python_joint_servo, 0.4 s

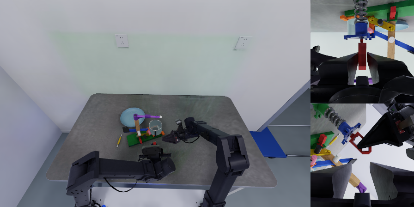R joints 9 106 67 -44 -74 -36, 301 -84 174, -14 97 -21, -69 6 72, 30. L joints -73 106 64 -10 -69 -50, 275 -29 148, 94 7 -33, -7 100 1, 14. Camera -75 -39 849, 70 1 -71, 2 -100 0
right.servo_j([0.155, 1.853, 1.171, -0.775, -1.288, -0.631])
right.gripper.move(0.030)
left.servo_j([-1.277, 1.851, 1.114, -0.178, -1.197, -0.879])
left.gripper.move(0.014)

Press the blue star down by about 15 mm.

right.servo_j([0.163, 1.825, 1.045, -0.593, -1.222, -0.873])
right.gripper.move(0.028)
left.servo_j([-1.278, 1.852, 1.118, -0.167, -1.212, -0.880])
left.gripper.move(0.000)
